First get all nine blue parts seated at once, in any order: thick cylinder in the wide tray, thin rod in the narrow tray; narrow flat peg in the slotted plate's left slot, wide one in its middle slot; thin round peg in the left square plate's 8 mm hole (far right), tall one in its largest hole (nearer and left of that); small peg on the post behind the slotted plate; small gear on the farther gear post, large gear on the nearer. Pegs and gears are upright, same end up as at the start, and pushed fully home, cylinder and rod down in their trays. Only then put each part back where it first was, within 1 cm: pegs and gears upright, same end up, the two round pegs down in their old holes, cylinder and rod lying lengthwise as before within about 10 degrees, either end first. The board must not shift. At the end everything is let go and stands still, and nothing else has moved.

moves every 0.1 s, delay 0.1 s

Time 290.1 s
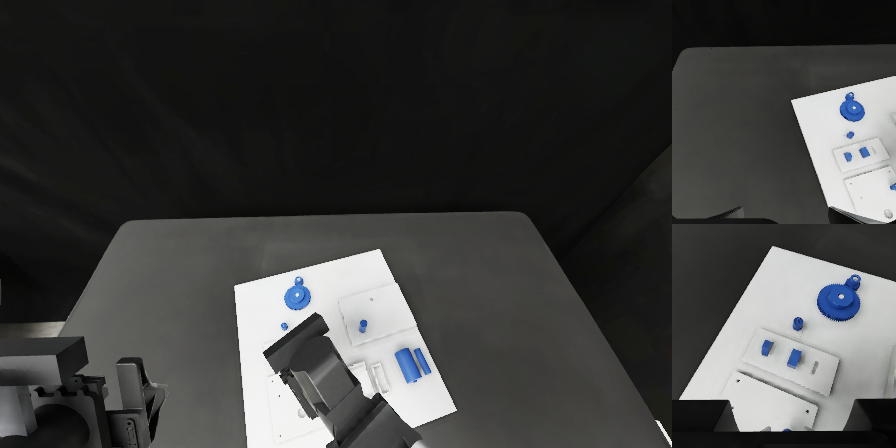C551 R487648277457574552577501564028 L435606265497565576600501503074

R500518502497500497500
R501518501497500497500
R502520499496500496500
R503522498496500496500
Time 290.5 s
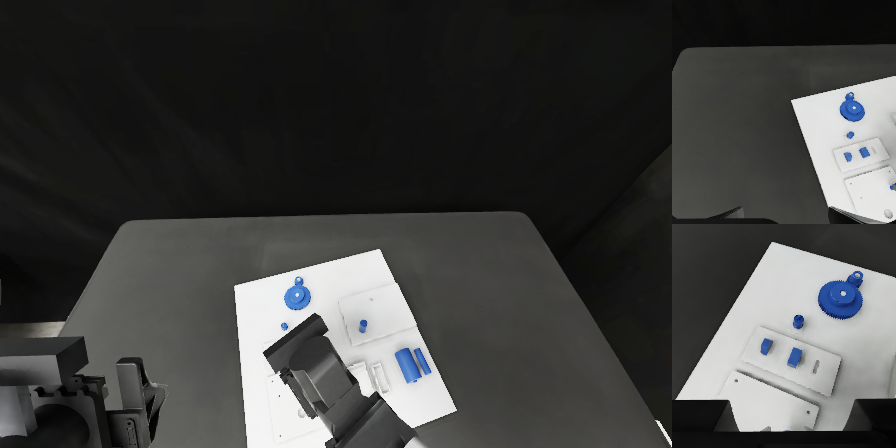C551 R488649277457574551577501564028 L435606265497565576600501503074

R504524497495500496500
R504523497495500496500
R504523497496500496500
R504522497496500496500
R504522498496500496500
